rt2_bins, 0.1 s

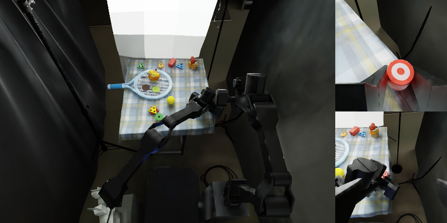R 352 -253 283, 76 1 -65, -2 -100 -3, 86. L 495 -216 16, 62 -45 -64, -58 -81 0, 23. Camera -132 23 927, 53 0 -85, -1 -100 0

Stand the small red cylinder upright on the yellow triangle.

0 128 128 128 128 128 128 0 128 128 132 128 128 128 219
